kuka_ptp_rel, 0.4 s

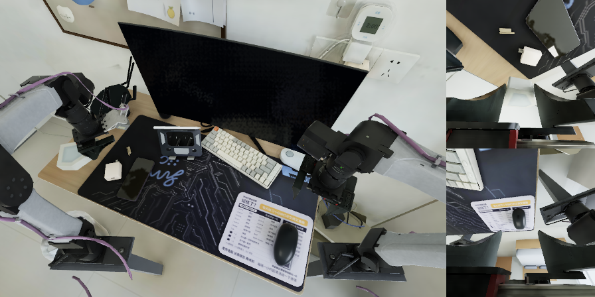R joints 46 76 67 -80 1 74, 117 -231 150, 3 0 -100, -46 -89 -1, 87. L joints 3 96 82 -74 1 63, 288 441 132, 3 -2 -100, -87 -49 -1, 67. Camera -84 -5 719, 54 3 -84, 3 -100 -1

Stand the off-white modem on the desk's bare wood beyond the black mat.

R: GRIP(86.9)
L: PTP_REL {A1 7.17, A2 3.74, A3 1.28, A4 2.56, A5 0.00, A6 10.37}
L: GRIP(26.3)
